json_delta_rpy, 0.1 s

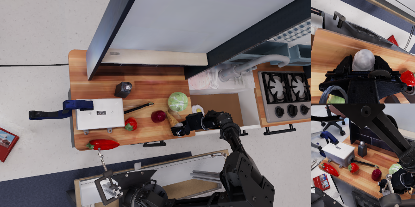R 189 -154 130, -2 38 -93, -39 85 36, 38. Camera 158 247 800, 15 -43 -89, -10 -90 42

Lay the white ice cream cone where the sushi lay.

{"arm": {"position": {"x": -0.1, "y": 0.4, "z": -0.2}, "grip": 0.49}}
